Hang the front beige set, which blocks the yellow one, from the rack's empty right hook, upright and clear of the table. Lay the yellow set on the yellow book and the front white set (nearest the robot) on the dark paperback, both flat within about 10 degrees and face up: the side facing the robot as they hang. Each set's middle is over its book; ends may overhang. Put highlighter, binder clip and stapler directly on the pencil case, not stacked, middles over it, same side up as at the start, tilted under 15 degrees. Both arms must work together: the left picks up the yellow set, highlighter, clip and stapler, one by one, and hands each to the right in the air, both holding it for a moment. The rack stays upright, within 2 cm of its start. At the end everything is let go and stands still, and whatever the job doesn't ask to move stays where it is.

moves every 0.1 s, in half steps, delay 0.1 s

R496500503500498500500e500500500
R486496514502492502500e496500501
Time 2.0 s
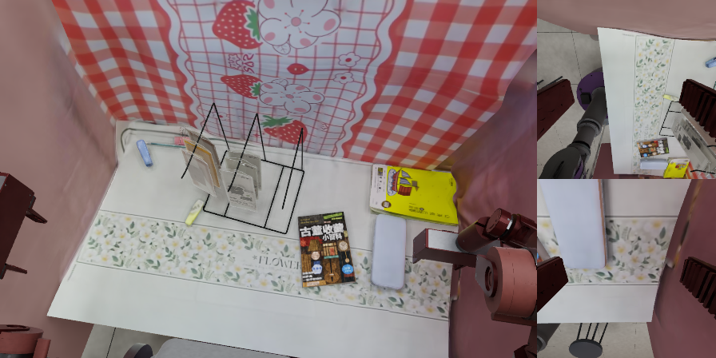C566 R602752308499600500599501484092e583598264 L385693303499600501515499599092e364594217

R470492527505484505500e493498497
R455490535507478507500e493498497
R440486543510474511500e493498495
R426480549512468512500e493498495
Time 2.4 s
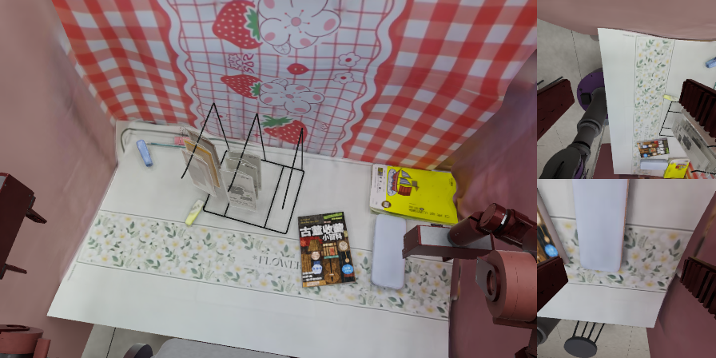C566 R594750313493600503600507496092e583598264 L385693303499600501515499599092e364594217

R415474555516464514500e491496493
R403468557518462515500e491496491
R395462556518460515500e491496493
R389456557520456515500e491498493
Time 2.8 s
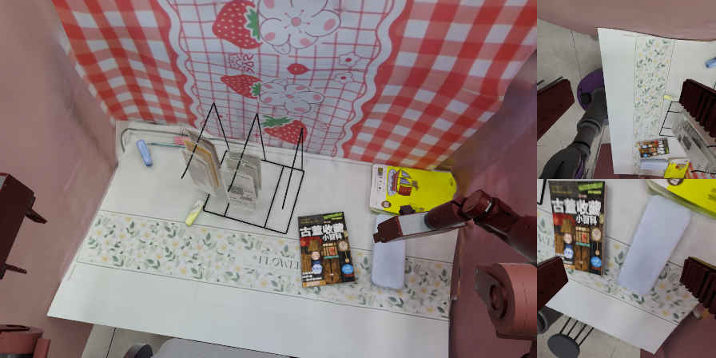C566 R577745323481598511596517520092e582597262 L385693303499600501515499599092e364594217

R385450556525456517500e491496491
R382444550527456516500e489496492
R383440544527458516500e489496492
R387438539529460516500e491496491
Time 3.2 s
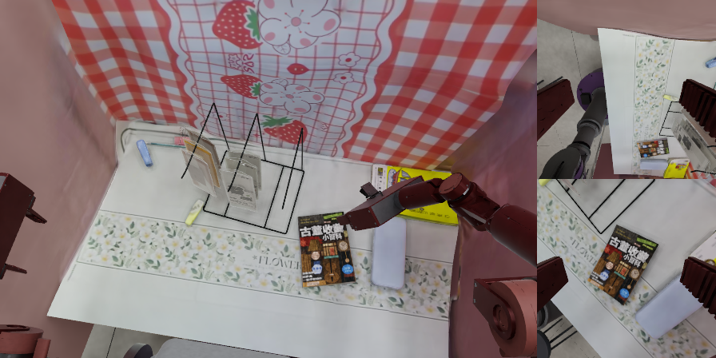C566 R552733334463591518581522554092e581596260 L385693303499600501515499599092e364594217

R392436534528462514500e491496491
R397436527528464512500e489498494
R406440522526468512500e489498494
R418444516524472511500e491498495
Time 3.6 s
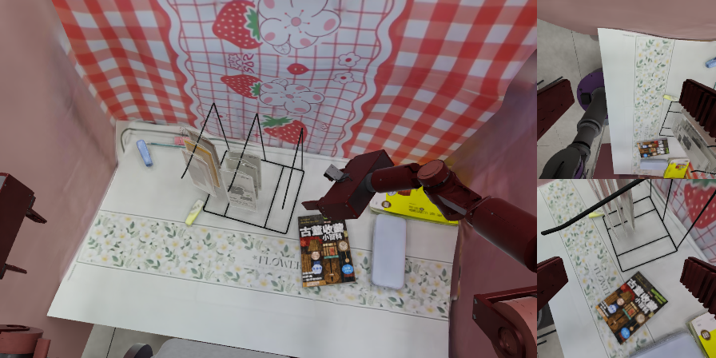C566 R525717342444579524556515582092e580596258 L385693303499600501515499599092e364594217

R431452512521478507500e491498493
R443460509517482506500e491498495
R460472506513486504500e494500499
R478486503508492501500e496500499
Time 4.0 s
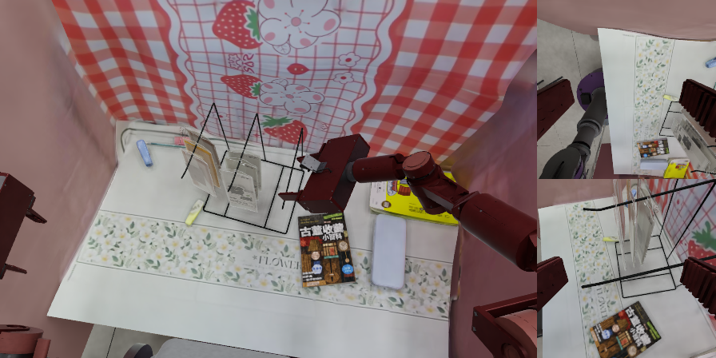C566 R511707345435572525542506591092e579595257 L385693303499600501515499599092e364594217

R492498501e496500501
R498504502
R500506502
R500506500
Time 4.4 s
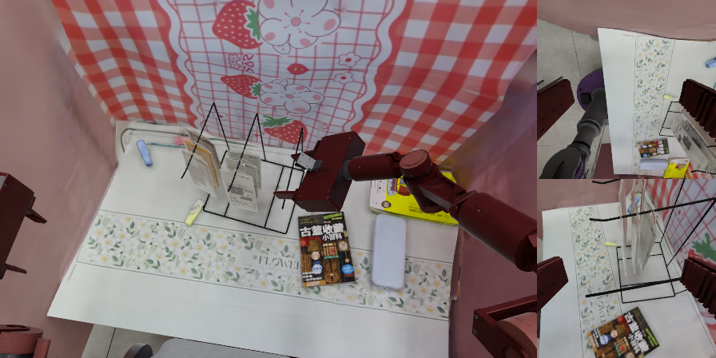C566 R509705345433570525540505592092e579595257 L385693303499600501515499599092e364594217

R500504502
R500504502
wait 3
R483518507502498502500e505510521
R444554518507494505500e511536563
R420580522507492509500e514556591
R437568511503496508500e511550573
R474532502e505522532
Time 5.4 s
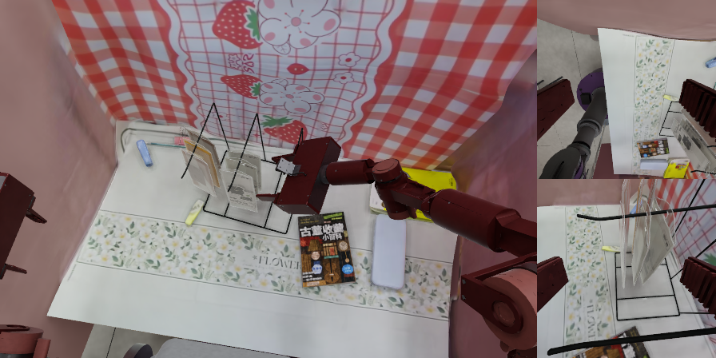C566 R499715348431567526535500594092e580602268 L385693303499600501515499599092e364594217

R496506501
hold
hold
hold
R500500500500500500460
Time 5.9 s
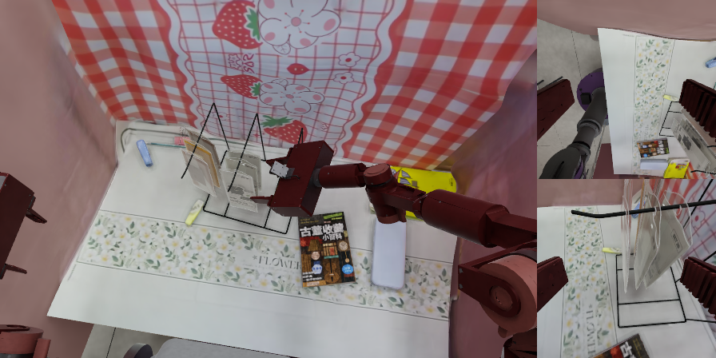C566 R495719348430567525535501594092e580605272 L385693303499600501515499599092e364594217

R500500500500500500460
R500500500500500500460
R500500500500500500465
R500500500500500500482
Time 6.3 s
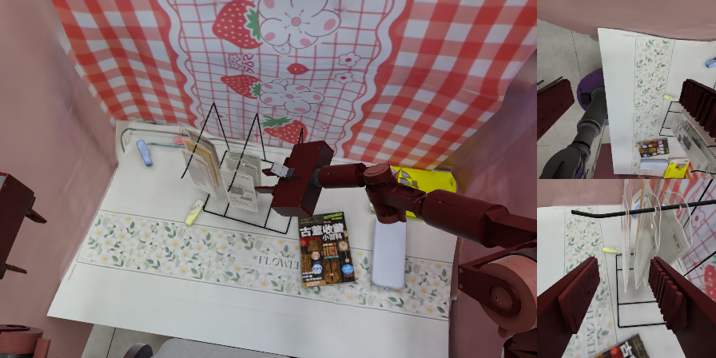C566 R495719348430567525535501594039e580605272 L385693303499600501515499599092e364594217

R500500500500500500494
hold
hold
hold
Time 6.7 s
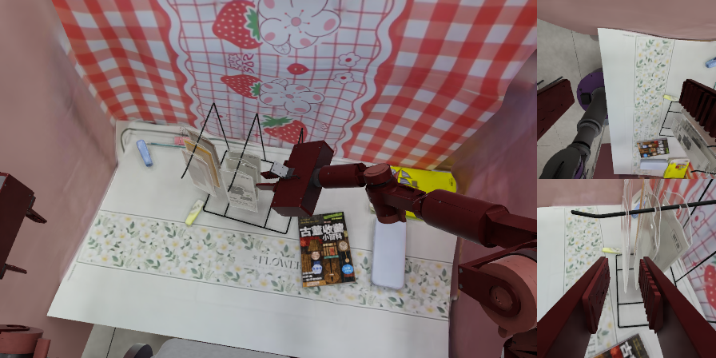C566 R495719348430567525535501594023e580605273 L385693303499600501515499599092e364594217

R492504501500506500500
R484510504500512500500
R482514505500510500500
R482514505
R485514506
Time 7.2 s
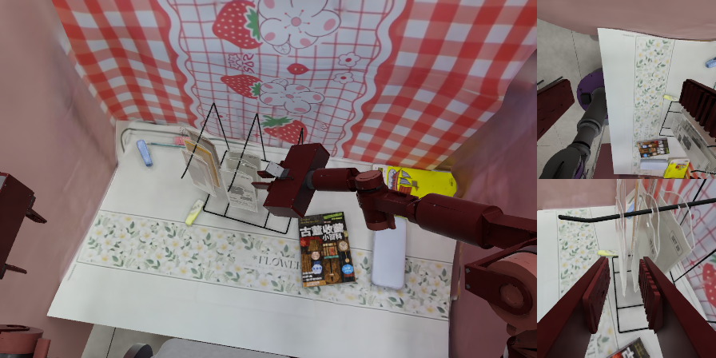C566 R492721350432566530541500591023e582606274 L385693303499600501515499599092e364594217

R485518506
R485516506e511520523
R485516506e513522522
R483516507
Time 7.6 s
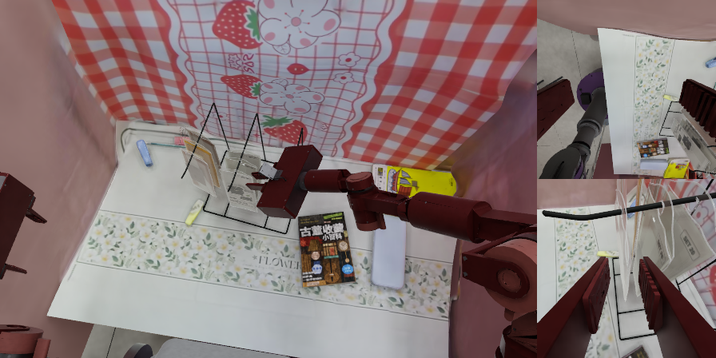C566 R489725351432566530541501591023e583610278 L385693303499600501515499599092e364594217

R485516506
R485516506
R485516506
R490508503500500500478
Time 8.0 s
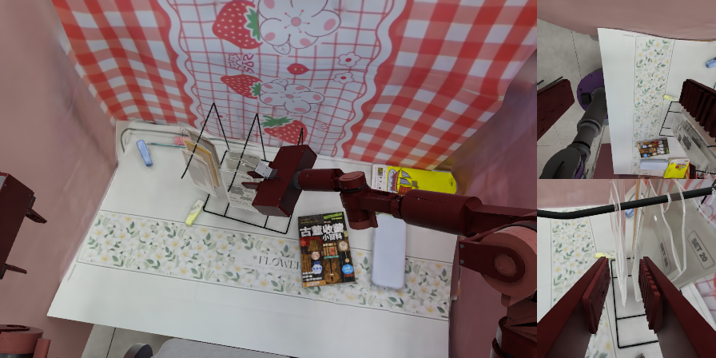C566 R486728353432566530541501591023e583613282 L385693303499600501515499599092e364594217

R498502500500500498478
R500500500500500498492
R500500500500500500492e515508506
R500502500500500500492e519510507
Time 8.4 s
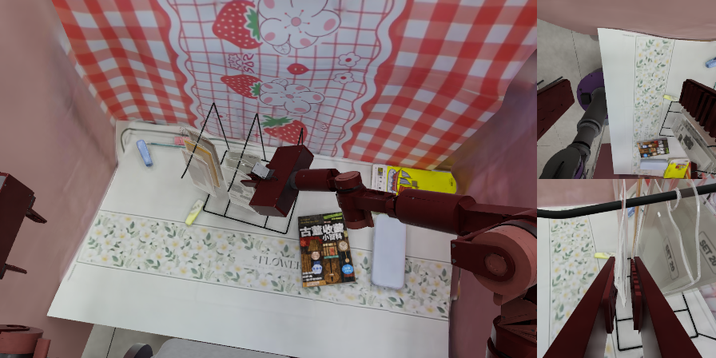C566 R485728353432567530541501591009e582614283 L385693303499600501515499599092e364594217

R499500490500498500492
R495498481502496500492
R493498479502494500492
R493500477502494500492
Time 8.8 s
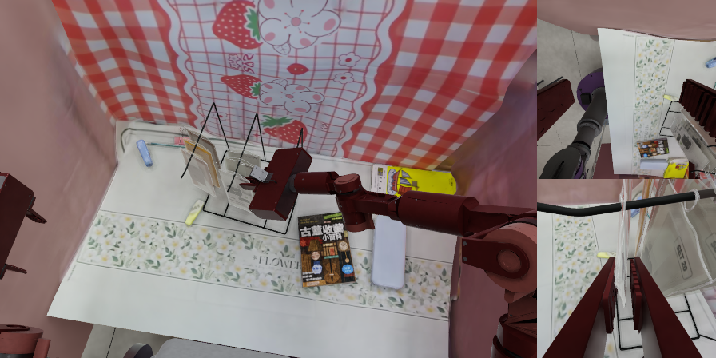C566 R484728350432567529539500592009e584615283 L385693303499600501515499599092e364594217

R493502477502494500492
R493498479502494502492
R493496479502494500492
R493494479502494500492
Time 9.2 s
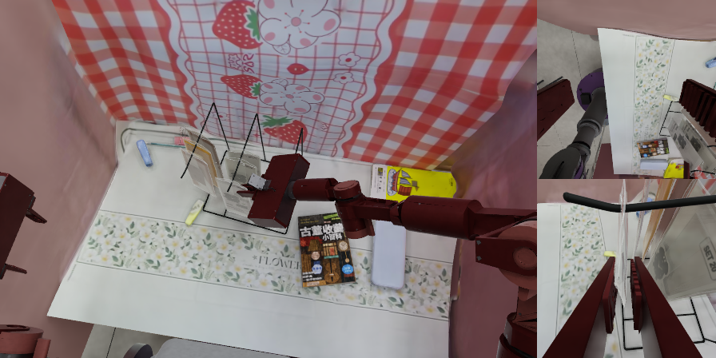C566 R483729345430566527535498594009e587615283 L385693303499600501515499599092e364594217

R491494479504494499492e518504501
R491494477502494500492
R493494479502494500492
R493496479502494500492e523510505
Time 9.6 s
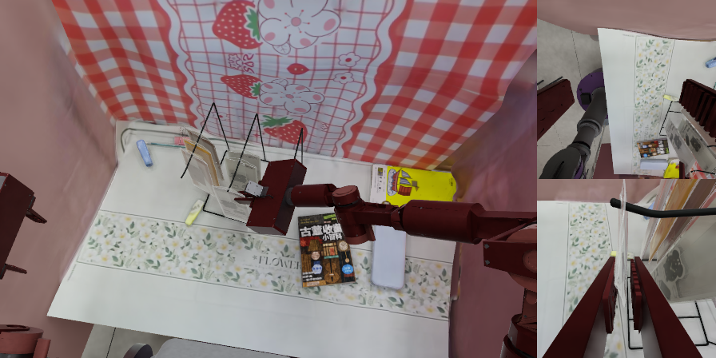C566 R481728341430567525530497595009e588615283 L385693303499600501515499599092e364594217

R491492481e510500499
R492486485498498502492
R492482485494500503492
R492484485496500503492
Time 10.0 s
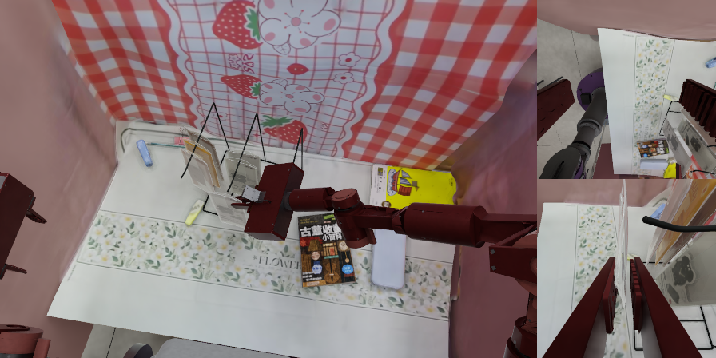C566 R480726337428566522528498596009e588613281 L385693303499600501515499599092e364594217

R492484485496500503492
R492482485494500501492e481482481
R492482485496498501492
R492484485496498503492
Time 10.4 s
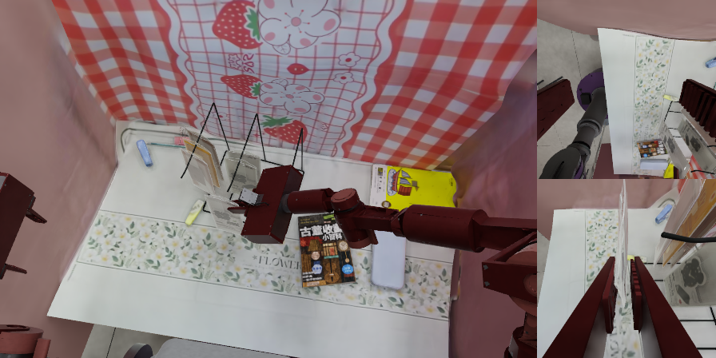C566 R478722333427566520528503596009e585609277 L385693303499600501515499599092e364594217

R492486485
R491486483496498501492
R497490490e488490488
hold
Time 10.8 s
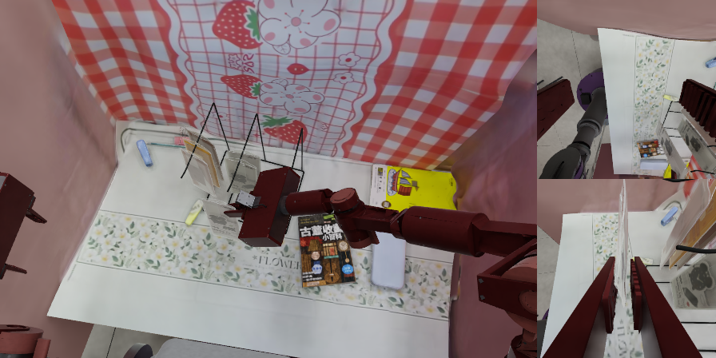C566 R476719329426565517527506596009e582607274 L385693303499600501515499599092e364594217

hold
hold
hold
hold
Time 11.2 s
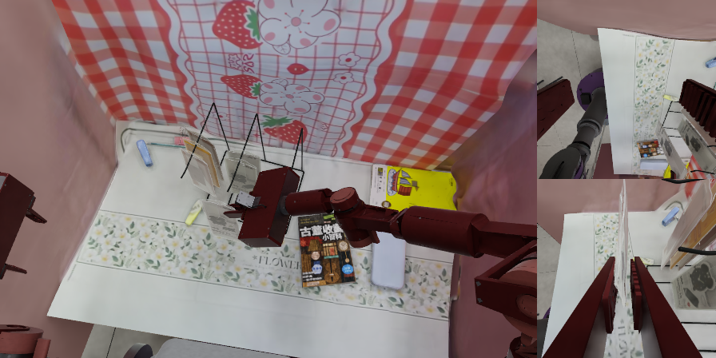C566 R477719329426566516527506596009e582606274 L385693303499600501515499599092e364594217

hold
hold
hold
R497500496498502502492e502502502
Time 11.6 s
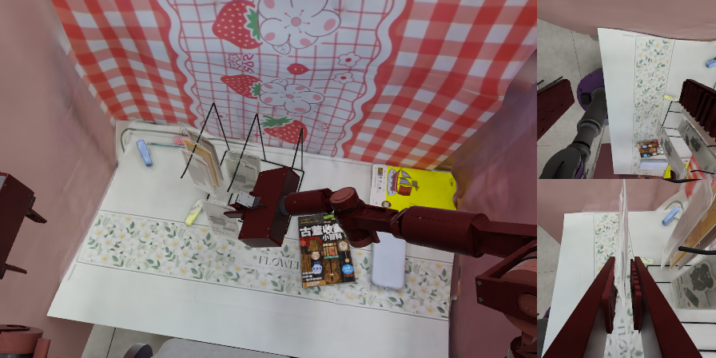C566 R477719329427566516526506596009e582606274 L385693303499600501515499599092e364594217

R492502487491502505492e501504504
R486502472481502509492e497504507
R480500459474504514492e493506507
R475496451466506519492e491508509
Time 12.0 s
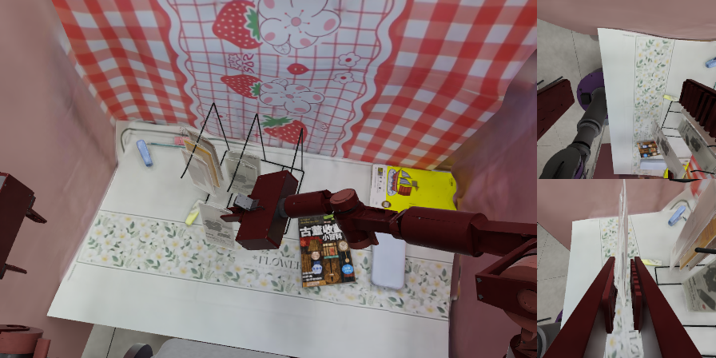C566 R474719326423563512528516595009e582607275 L385693303499600501515499599092e364594217

R469490444459508522492e490510512
R465480443452510527492e488512514
R464470449448512532492e484514516
R465460457444516535492e484514516
